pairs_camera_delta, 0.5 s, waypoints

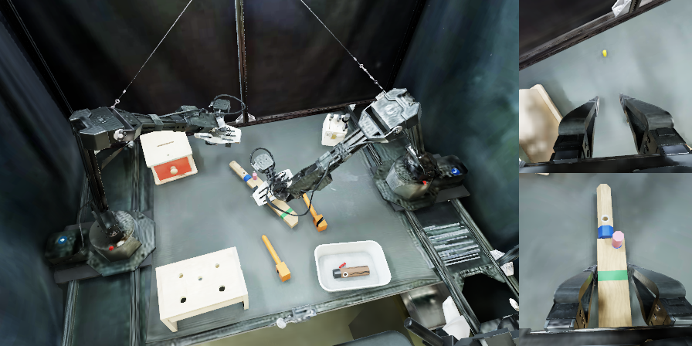R 3 49 1080, -43 0 90, 77 -52 37, 41. L -136 -105 1143, 4 14 99, 99 13 -6, 30. Camera 905, -1 -61 -79

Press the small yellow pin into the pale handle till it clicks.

R: rotation rx=+0.0 ry=-0.1 rz=+0.0 grip=-16 | L: position x=+5 y=-42 z=+45 rotation rx=-0.9 ry=+4.5 rz=+3.2 grip=-5
